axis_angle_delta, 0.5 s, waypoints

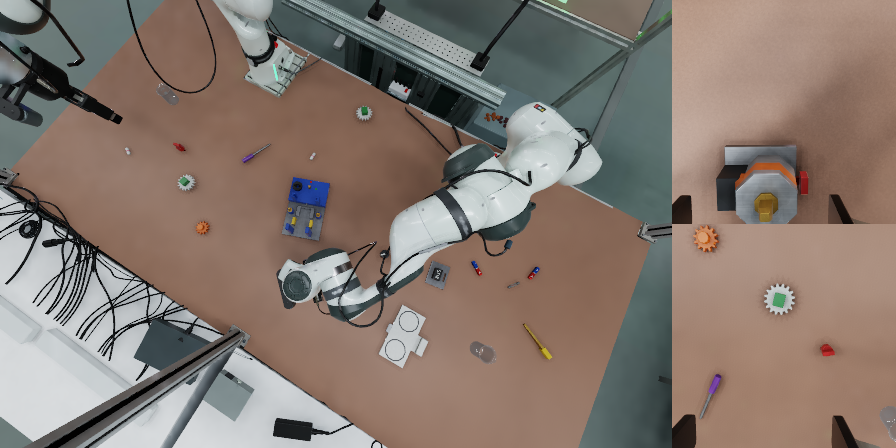R 552 -520 399, -12 1 -99, 4 -100 -1, 89. L 657 145 42, -1 0 -100, -68 -74 1, 89. Camera 594 201 971, -16 -10 -98, -51 86 -1

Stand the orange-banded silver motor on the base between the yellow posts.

left position: 0.5 0.1 -1.5; rotation: 0.25 -0.94 0.22 1.2
